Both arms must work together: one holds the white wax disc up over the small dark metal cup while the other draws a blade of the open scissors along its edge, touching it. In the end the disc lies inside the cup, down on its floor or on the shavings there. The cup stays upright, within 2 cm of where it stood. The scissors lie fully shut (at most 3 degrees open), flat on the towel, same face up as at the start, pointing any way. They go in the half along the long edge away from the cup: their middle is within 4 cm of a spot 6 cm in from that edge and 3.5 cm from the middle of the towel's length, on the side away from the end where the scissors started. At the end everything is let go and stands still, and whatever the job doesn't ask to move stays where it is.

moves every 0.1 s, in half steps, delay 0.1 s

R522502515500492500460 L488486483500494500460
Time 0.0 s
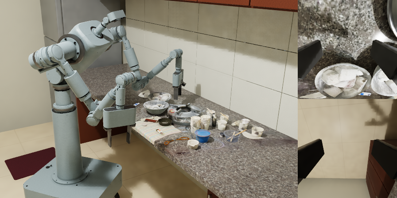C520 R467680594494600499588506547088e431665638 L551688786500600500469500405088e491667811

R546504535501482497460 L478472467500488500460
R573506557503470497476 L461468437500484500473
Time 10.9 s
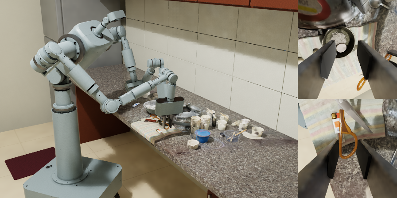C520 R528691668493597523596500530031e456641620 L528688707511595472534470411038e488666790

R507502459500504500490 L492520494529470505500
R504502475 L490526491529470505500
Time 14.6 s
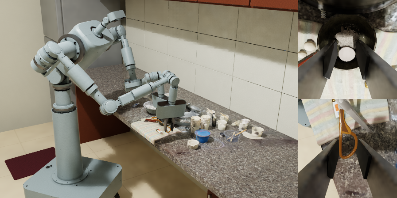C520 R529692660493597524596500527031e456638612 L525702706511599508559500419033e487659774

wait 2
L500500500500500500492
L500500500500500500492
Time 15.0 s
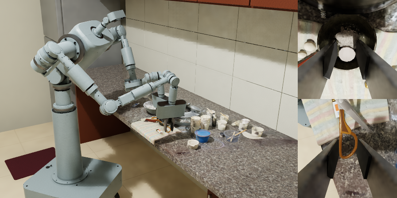C520 R529692660493597524596500527031e456638612 L525702706511599508559500419029e487659774

hold
hold
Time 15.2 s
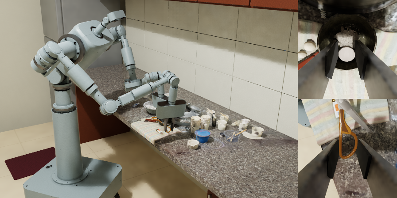C520 R529692660493597524596500527031e456638612 L525702706511599508559500419029e487659774

hold
L500500500500500500506
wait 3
L500496500500500500504
L500492500
L503484501
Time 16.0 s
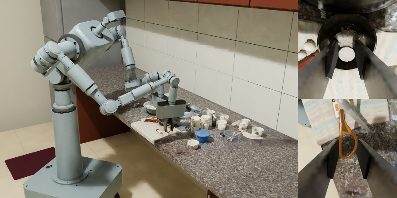C520 R529692660493597524596500527031e456638612 L525702706511599508559500419029e487659774

L505476502
R496500508 L507472502489510498500
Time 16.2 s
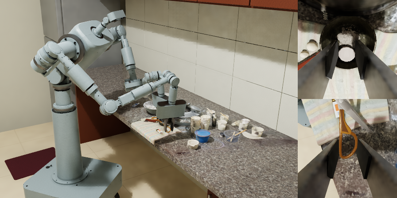C520 R529692660493597524596500527031e456638612 L525701707511599508559500419029e488659774

R491500518 L506472500478520497500
R487500530e501502502 L507470502474522499500
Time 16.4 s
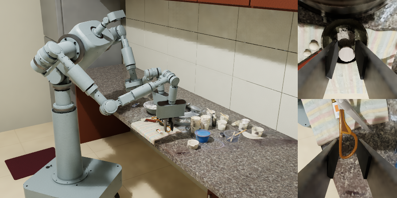C520 R529691661493597524596500527031e456638612 L526697706512599501554495416029e489660776

R483500542e500502506 L506472504474522499500
R484500544 L506470504473522497500
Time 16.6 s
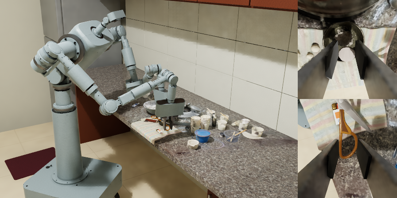C520 R528691664493597524596500527031e456639613 L526694706512599491546486412029e489662782

R487502543 L506470504475522496500
R494500544 L506476504480518498500
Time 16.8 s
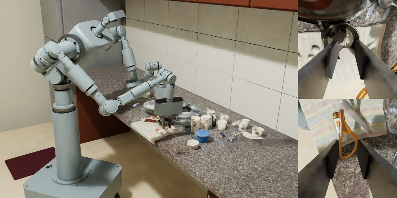C520 R526691669493597524596500527031e456639614 L527690706512597479538476411029e489664788

R497500546 L506482504483514500500
R503502545 L503488503489510500500e488510513
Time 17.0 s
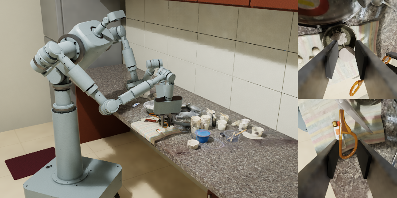C520 R526691674494597524596500527031e456640617 L527688706511595472532469410029e489665792

R508504546 L501494504494506500500e485508501
R507502538e517480511
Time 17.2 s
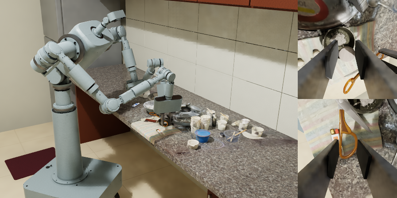C520 R526692679493597524596500527031e457639620 L528687707511594468528466410029e488666793

R506500528e516478503
R505500515
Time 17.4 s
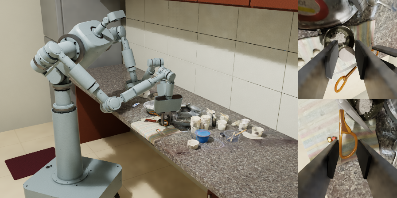C520 R526692683493597524596500527031e459638622 L528687707510594467528466410029e488667794

R503502509
R502500506
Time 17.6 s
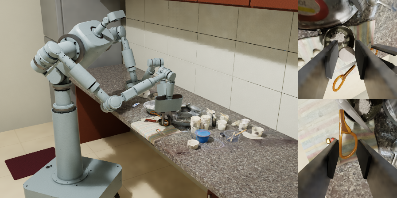C520 R527692684493597524596500527031e459637622 L528687707510594467528466410029e488667794

hold
hold
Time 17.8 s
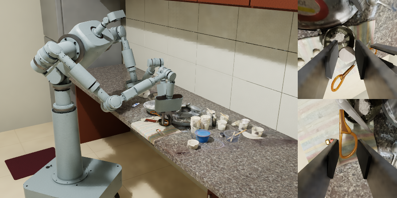C520 R527692685493597524596500527031e460637623 L528687707510594467528466410029e488667794

hold
R502498506
R504496511
R510498509
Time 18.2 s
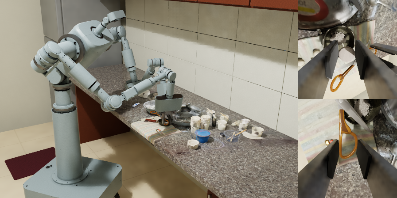C520 R527692685493597524596500527031e460636623 L528687707510594467528466410029e488667794

R512500504
R512500498501496502490
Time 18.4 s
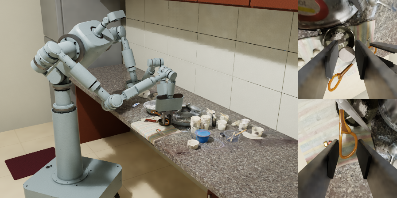C520 R528692686493597524596500527031e461635624 L528687707510594467528466410029e488667794

R512502492501494502490e514476493
R509502490500494500490e511480488
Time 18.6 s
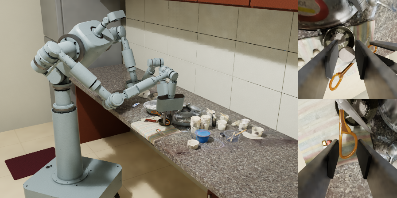C520 R530692686491597525595501530031e462633624 L529687707510594467529465411029e488667794

R507500491499494498490
R508502493500494500490
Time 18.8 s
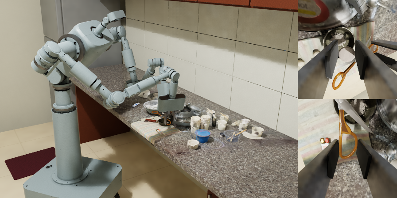C520 R531692685492597524595500532031e463632623 L529687708510594467529465411029e488667794

R509502495500494500490
R509502495500496500490
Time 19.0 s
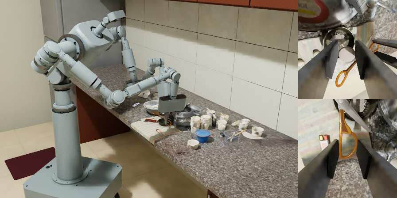C520 R532693684491597524594500534031e463631623 L529687708510594467529465411029e488667794

R509502495500496500490
R507502495500496500490
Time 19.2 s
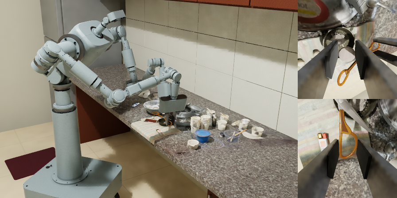C520 R532693684491597523593500536031e464630624 L529687708510594467529465411029e488667794

R508500497500496500490
R506500498
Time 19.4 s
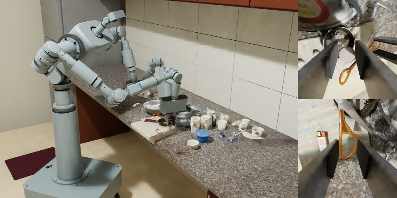C520 R533693683490597523593500538031e465629624 L529687708510594467529465411029e488667794

R504500499
R503500497500498500490
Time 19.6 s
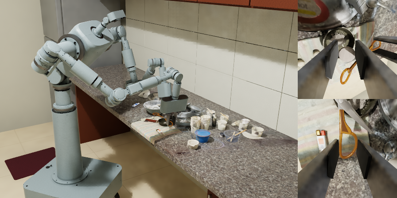C520 R534693683490597523592500539031e465628624 L529687708510594467529465411029e488667794

R504500499e508484497
R506500498500498500490e508484499
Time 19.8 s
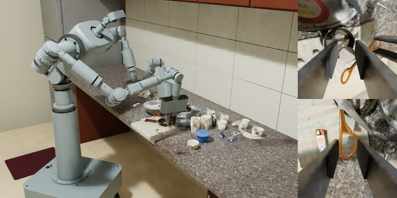C520 R534693683490597523592500540031e465627624 L529687708510594467529465411029e488667794

R504500494498498501490
R503500497
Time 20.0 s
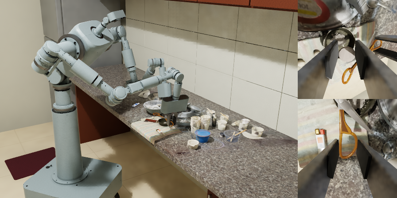C520 R534693683489597523592500540031e466626624 L529687708510594467529466411029e488667794

R504502499500498500490
R504502499500496500490
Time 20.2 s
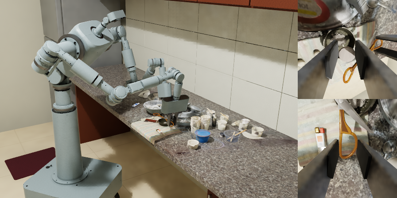C520 R535694682489597523591501541031e466625624 L529687708510594467529466411029e488667794

R504500499
R506500498500498500490
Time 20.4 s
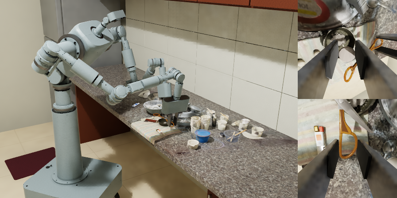C520 R535694682489597522591501542031e467625625 L529687708510594467529466411029e488667794

R506500498
R504500499500498500490
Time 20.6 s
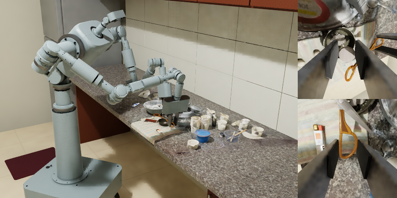C520 R536694682489597522590501543031e467624625 L529687708510594467529466411029e488667794

hold
hold
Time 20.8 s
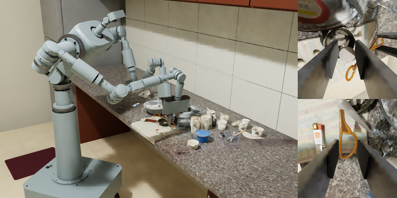C520 R536694681489597522590501544031e467624625 L529687708510594467529466411029e488667794

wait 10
R491502482
R483506464
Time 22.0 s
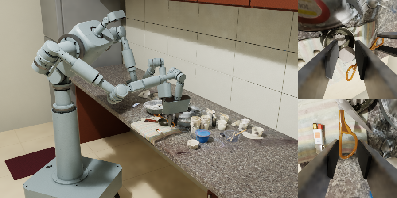C520 R536693681489597522590500543031e467625624 L529687708510594467529466411029e488667794

R500500439500490500490 L502506499507498502500
R520488419500480500490 L501514502517498505500
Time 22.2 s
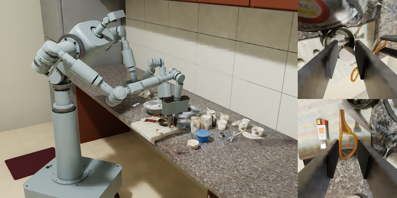C520 R535694676488597522589500545031e466625621 L528687708510594468529466410029e488666793

R529484431500482500490 L500520500526498508500
R524486449500486500490 L502524499531496510500
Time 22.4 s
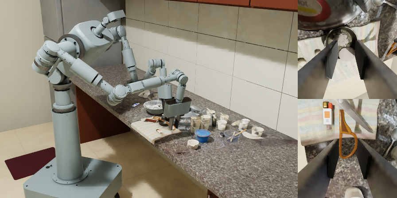C520 R537693668487597521586501551031e467622619 L528689708508597475530474408029e490664790

R516490467500490500490 L504528499533496510500
R512492479 L504526499533498510500
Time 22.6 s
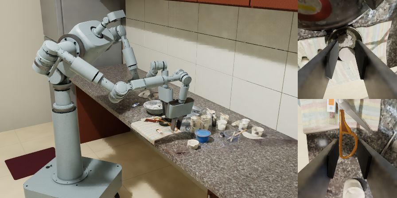C520 R539691663485597521584501555031e469618618 L528693708504599488533487406029e492661784

R505498490 L502530499519498506500e501484466
L501532497e487506494
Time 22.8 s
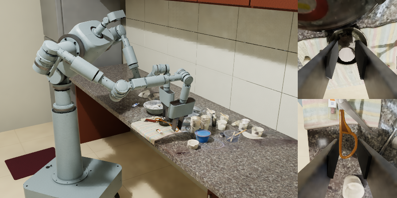C520 R540691661485597520583501556031e469616618 L529695708501600498533498406029e494657779

L498532501
L498526501
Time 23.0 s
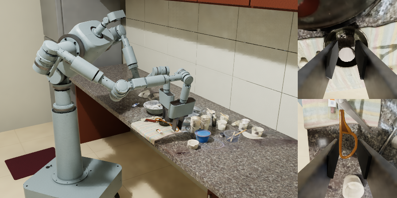C520 R541691661485597520583501556031e469616618 L528699707500600499534499406029e493658778

L501516502
L501510502
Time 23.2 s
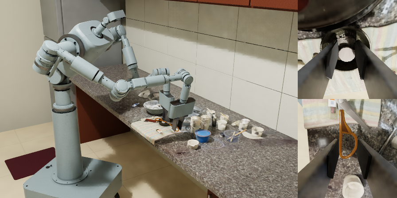C520 R541691661485597520583501556031e469616618 L528701707500600499534499406029e492658779

L500506500
hold
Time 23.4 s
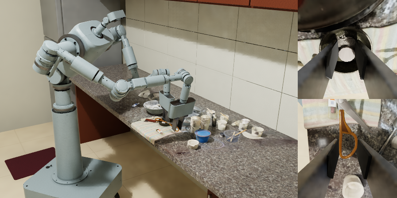C520 R541691661485597520583501556031e469616618 L528702707500600499534499406029e492659779

hold
hold
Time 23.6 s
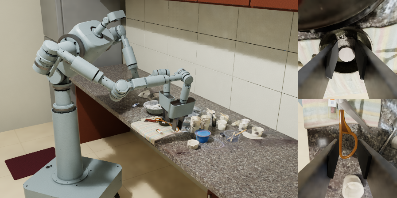C520 R541691661485597520583501556031e469616618 L528702707500600499534499406029e492659779

L501498502500500500514
L501498502500500500508
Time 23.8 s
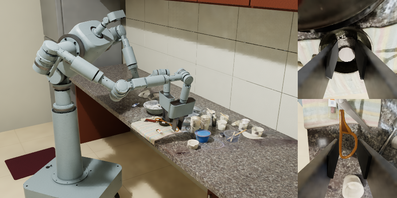C520 R541691661485597520583501556031e469616618 L528702707500600499534499406033e492659779

L500482500
L500466500
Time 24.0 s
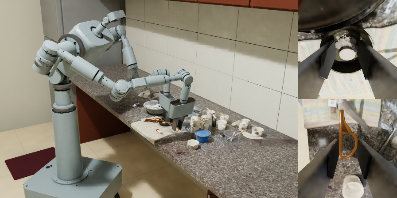C520 R541691661485597520583501556031e469616618 L528702708500600500534500406038e492658779

L501456497
L501450497
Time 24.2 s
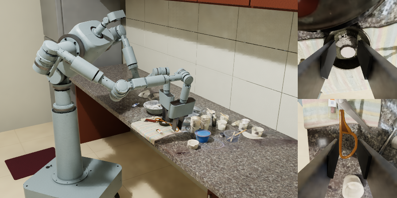C520 R541691661485597520583501556031e469616618 L528698708500600500533500406038e493658778

L483464487492496496500
L464480475485490495500
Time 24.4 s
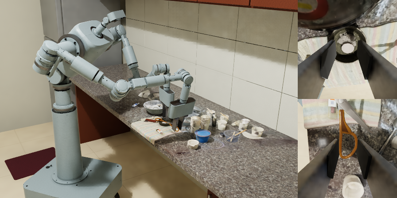C520 R541691661485597520583501556031e469616618 L528693707501600499534498406038e493657777

L442486463480484492500
L431486454477482489500
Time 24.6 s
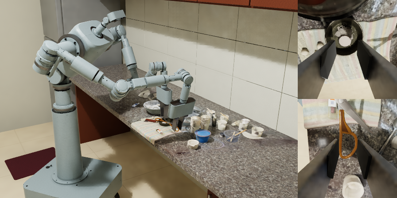C520 R541691661485597520583501556031e469616618 L524691704504600493539492408038e489659776

L432494445477482489500
L438502439477482489500
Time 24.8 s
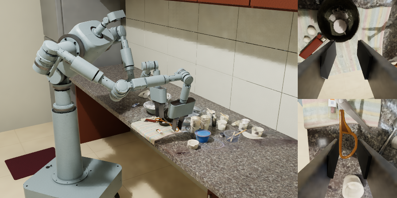C520 R541691661485597520583501556031e469616618 L517689699510598485545482413038e482663776

L450508448482486491500
L463508456485488495500
